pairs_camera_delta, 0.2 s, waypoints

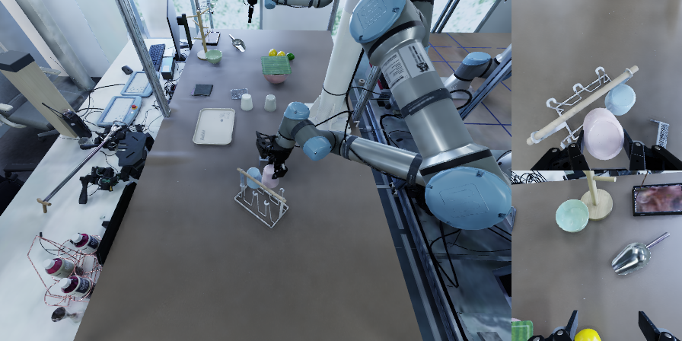R -43 -1095 1722, -15 63 76, 6 -76 64, 88. L 68 4 982, -22 63 75, -28 -77 57, 62. Camera 1004, -1 -58 -81

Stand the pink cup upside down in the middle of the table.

L: position x=+2 y=-58 z=-52 rotation rx=+0.1 ry=-0.2 rz=+0.1 grip=-41
